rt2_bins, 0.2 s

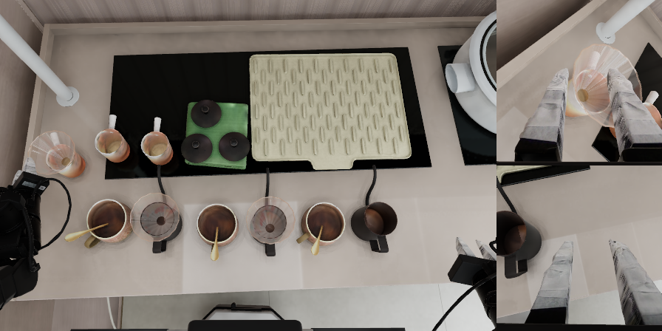R 217 -407 192, 73 -15 -67, -20 -98 0, 34. L 365 440 139, 83 37 -43, 55 -67 50, 33. Camera 154 -1 853, 30 -1 -95, 0 -100 1

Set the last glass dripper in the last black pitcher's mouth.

0 128 128 128 128 128 128 167 137 128 115 128 127 128 168
